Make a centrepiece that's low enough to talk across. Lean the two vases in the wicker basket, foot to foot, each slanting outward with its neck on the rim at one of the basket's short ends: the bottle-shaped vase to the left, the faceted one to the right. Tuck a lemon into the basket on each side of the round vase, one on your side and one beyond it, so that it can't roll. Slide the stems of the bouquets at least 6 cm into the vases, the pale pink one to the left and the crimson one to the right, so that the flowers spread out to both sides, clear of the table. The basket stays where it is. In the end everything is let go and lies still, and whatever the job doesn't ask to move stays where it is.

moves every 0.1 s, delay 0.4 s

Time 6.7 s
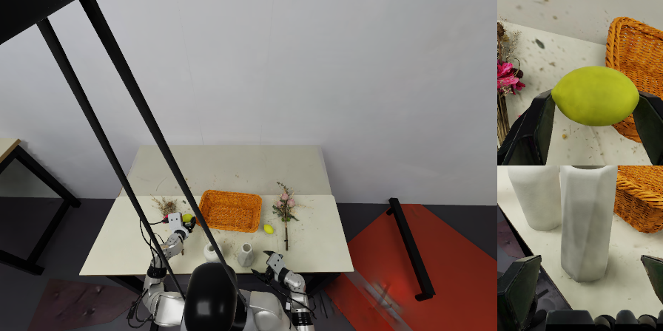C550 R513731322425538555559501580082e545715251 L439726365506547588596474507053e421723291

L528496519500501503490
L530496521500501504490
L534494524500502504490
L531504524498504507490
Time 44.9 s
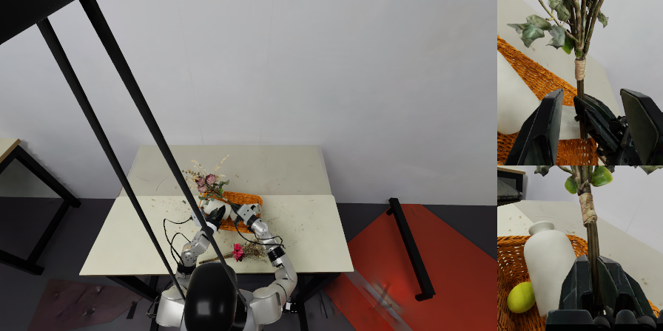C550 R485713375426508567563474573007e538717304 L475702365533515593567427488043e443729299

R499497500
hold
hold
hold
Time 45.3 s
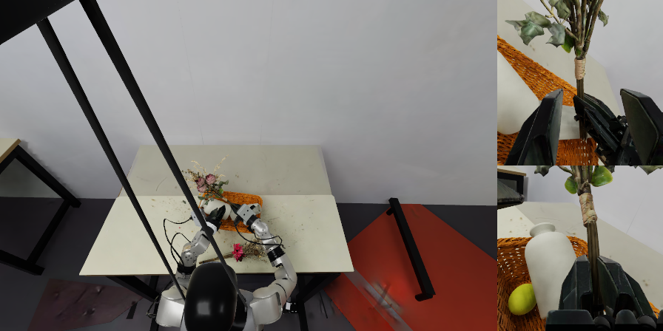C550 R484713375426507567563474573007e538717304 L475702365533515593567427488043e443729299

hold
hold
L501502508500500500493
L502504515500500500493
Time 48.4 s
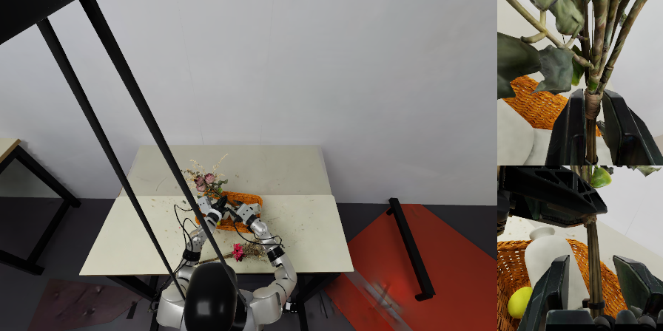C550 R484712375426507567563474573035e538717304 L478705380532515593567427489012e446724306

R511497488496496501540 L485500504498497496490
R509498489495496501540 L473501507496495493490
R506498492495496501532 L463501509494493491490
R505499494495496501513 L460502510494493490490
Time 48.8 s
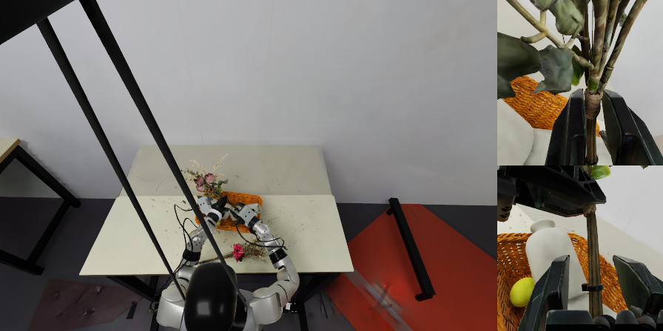C550 R487713373426509567563473573035e541717302 L478705380532515593567427488012e445724306

R504499496495497501500 L458502511494493490490
R503498497496498501500 L471502507496495492490
R503499498494497501500 L472501507495495492490
R502499498492495501500 L469500508495495491490
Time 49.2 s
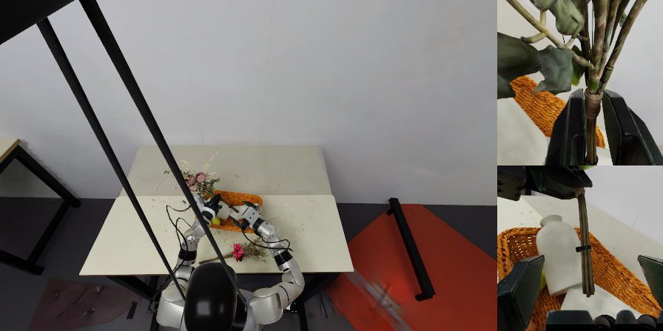C550 R490713369423513563559476577079e544716300 L469705382527516595563423495012e443724306

R503500499490494501500 L460501511494493490490
R504501499492496501500 L468499508496495492490
R503502500491497502500 L469499508496494491490
R502502501490496503500 L466499509495494491490
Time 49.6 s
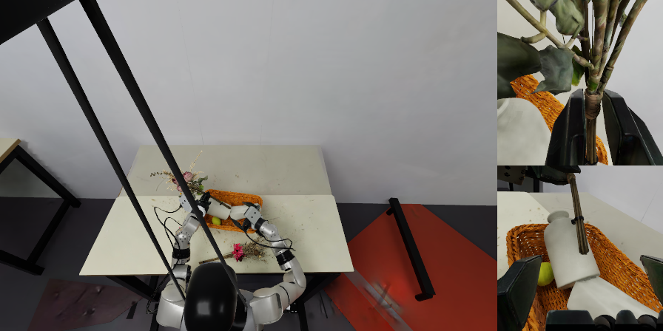C550 R491713368421517559556481581081e545714300 L457706385522519596556417503012e439723306

R503502502488496503500 L459499511494492490490
R503502501491497502500 L470499507496495492490
R502501500494499502500 L471500507495494492490
L467500507493493493490
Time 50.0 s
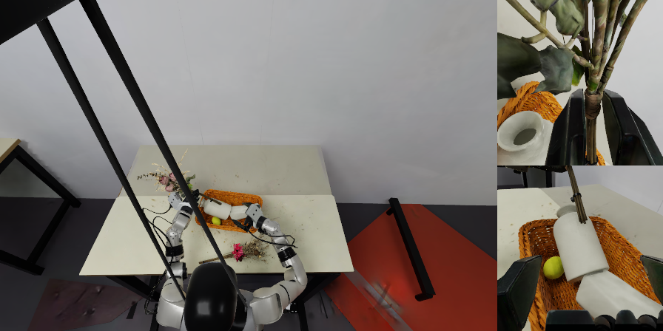C550 R491714367418522552551490585081e546712302 L445706388516522596547413512012e436721307

R501498501 L471499506494493494490e498488509
R501498501 L475502505493494495490e500489509
R501497501 L476503505492493496490
R500497501 L479503503493494498490
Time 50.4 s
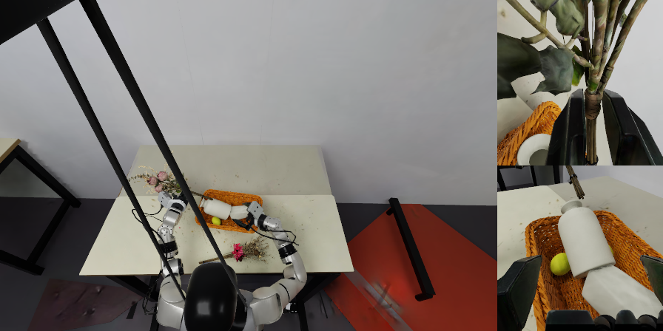C550 R492715368416526548549499587081e546711303 L433707390510527596538410521012e433718309

R501498501 L482503502493495499490
L483503502492495501490
L486500502494495501490
L490503501493496502490
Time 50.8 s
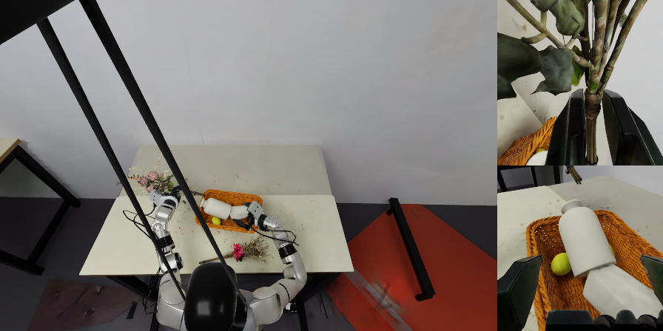C550 R492715368416526547549500587081e546711303 L425707392504534594530410531012e432713312

L490502501492496503490
L492501501494497503490
L492502501493497505490
L493503500491497507490
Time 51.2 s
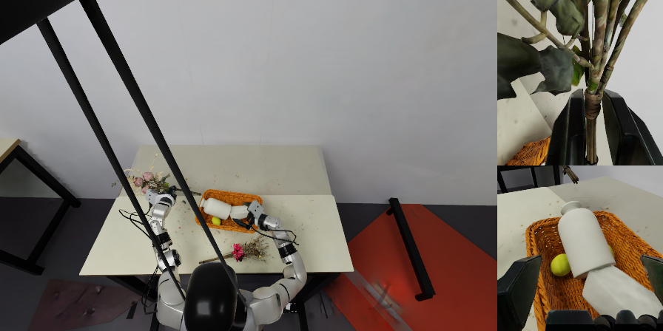C550 R492715368416526547549500587081e546710304 L420709392499542591528413541012e431710314

L493504500489496510490
L494506500487496512490
L495507499487497513490
L494506499486497513490
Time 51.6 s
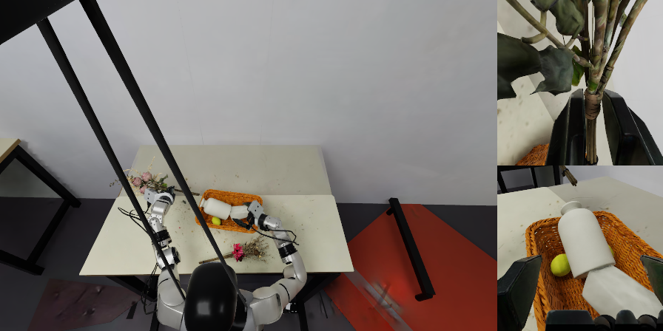C550 R492715368416526548549500587081e546710304 L418710392494550587529418549012e430707315

L495504499491498509490
L496501499495498505490
L496500499
L497497499
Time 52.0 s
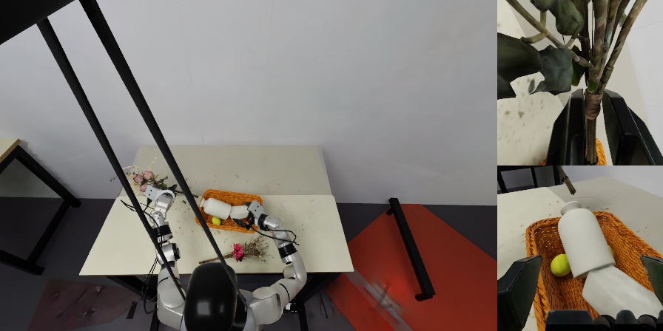C550 R492714368416525548549500587081e546710304 L417712392485561578537430562012e431703317

L498497500
L498496500
L499496501
L499497501
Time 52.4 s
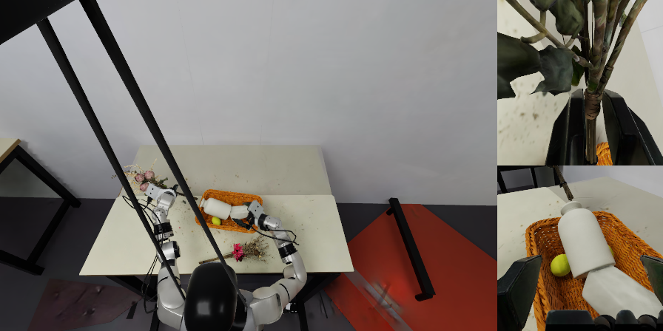C550 R492714368416525548549500587081e546710304 L416714392480565573540437567012e431700318

hold
hold
hold
hold
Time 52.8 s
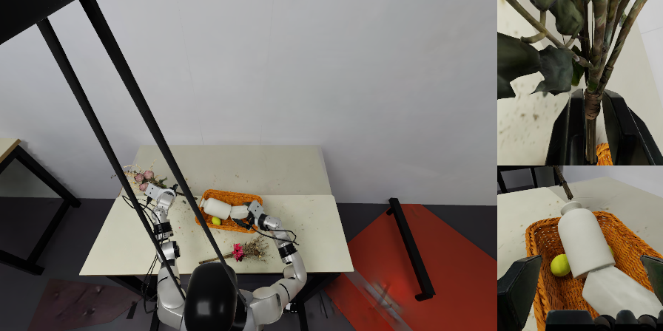C550 R492714368416525548549500587081e546710304 L416713392480565573540437567012e431700318

R495504491499496496500 L502500498500501501490
R491509481498493493500 L503501497499502501490
R485514470496489490500 L507503496499503501490
R481518464494487488500 L510506496498503501490
R485514471495490491500 L510506497
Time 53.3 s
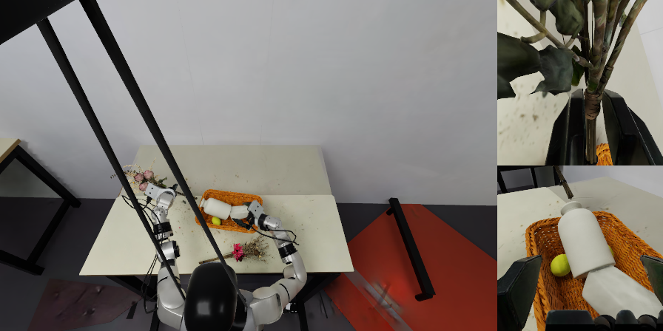C550 R492714368416526547549500587081e546710303 L415713392480565573540437567012e431700318

R485516470494490490500 L511505497
R485517468494489489500 L513507496
R486517470494490490500 L513507497
R486516470494489489474 L515508497
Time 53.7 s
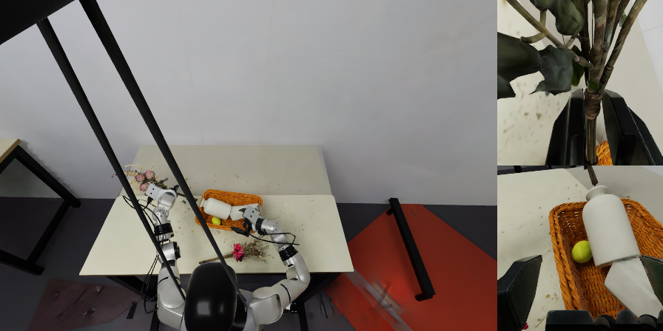C550 R488718359414536537538497592081e548709302 L417713391479565573542439567012e432702318

R485518468494487486474 L518509497
R487520469494486483484 L522512496
R490521473493486483500 L524513496
R494521480494488482500 L525514495499500498490
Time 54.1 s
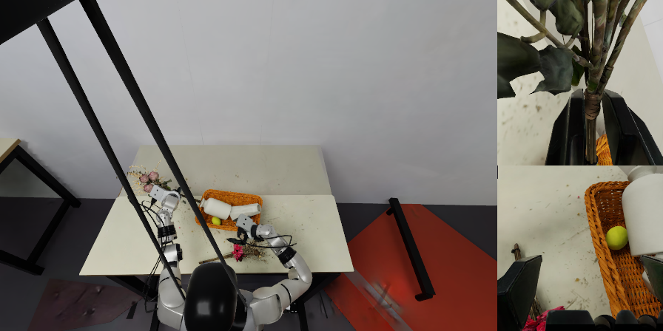C550 R484723348416548524526499596076e549707302 L420715390480565573543439567012e434705317

R496521484494488481500 L526515494
R499519488495489479500 L527516494499500496490
R502517491495490478500 L525515495499499495490
R504516494496492477500 L523514495499499494490
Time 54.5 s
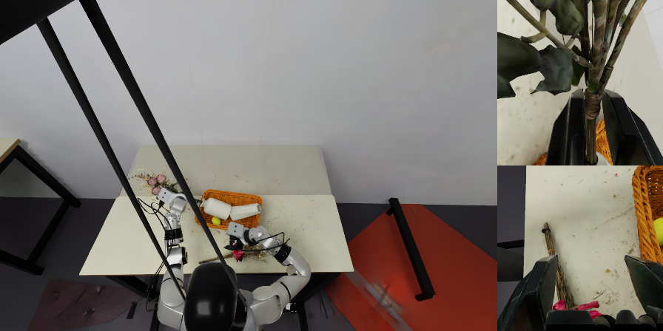C550 R479727339423563507510501600055e547704306 L429719390482566573542438566012e438709316

R504515495496492477500 L522514495499500494490
R505514496497493477500 L516512496499500495490
R505513497497493477500 L514510497499500496490
R506513498497493477500 L508507498499500498534
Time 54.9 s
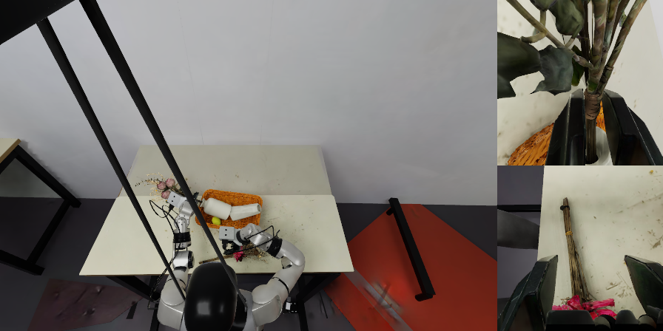C550 R478731334439579494495504600055e542699313 L438724388486567573539436567012e443714315

R506512499498493476500 L505505498499500499534
R505509501499496484500 L503504498499500500526
R505507502500499491500 L503504498499500500507
R504503504501502497500 L503502496500501500500
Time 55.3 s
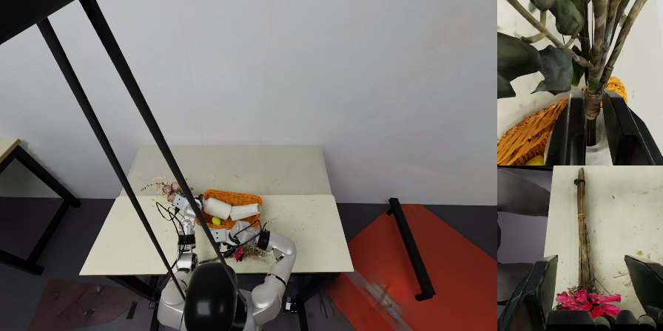C550 R478734332462591485484509598055e533693320 L444727388489568572535434567015e446716314

R502501504 L502500494501501500500
R501500504 L503493488504503499500
R500500505 L506487483507505498500
R500500504 L510479476511508498500
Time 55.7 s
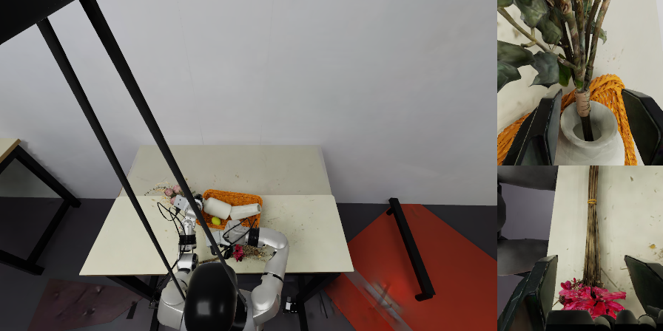C550 R479736330478596481480514597055e527689323 L444727387489568572534434567045e446716314

R500500502 L512473472514510498500
L515472471517513500500
L517474471517515501500e500517480
L518478475517517503536e498514481
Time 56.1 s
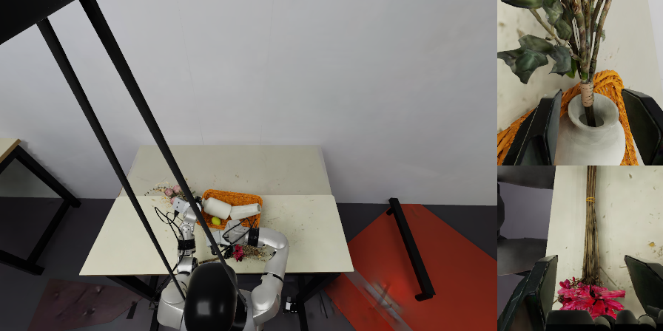C550 R479737331479596482481514597055e527689323 L444724383491564576536430562045e446720310

L517482478517517503536
L512488482516516504523
L512490484517516504505
L511493487516516504500
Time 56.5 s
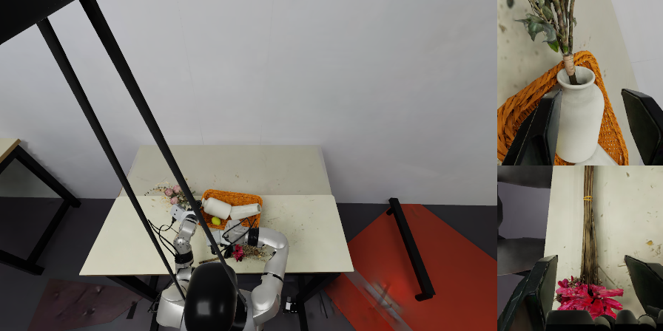C550 R480737331479596483481513597055e527689323 L448715374501548588544421542051e445726304

L511495488514515503500
L508497493508510501500
L506499494507510499500
L505500493508512499500
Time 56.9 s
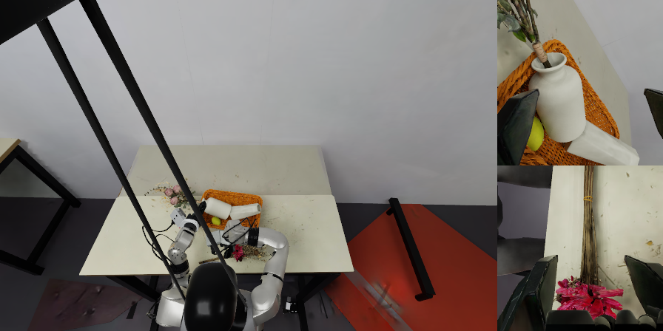C550 R479737331479596483481513597055e527689323 L452710368516529594555418516081e442729298

L505502492509515499500
L506502492509518498500
L505502493510519497500
L504503493510519497500e489498495
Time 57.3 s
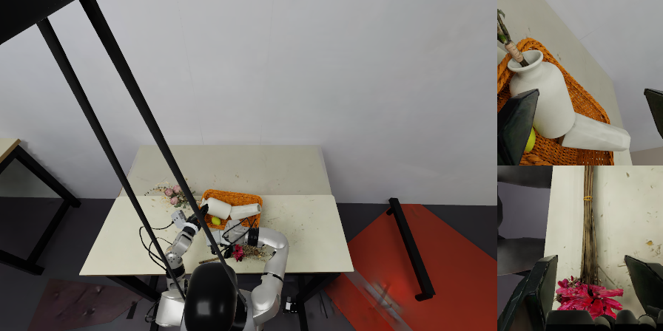C550 R479737331479596483481513597055e527689323 L455707366528517595559419497081e438731294

L501504495505512498500e496500497
L498506498501504499500
L497504499
L497503500
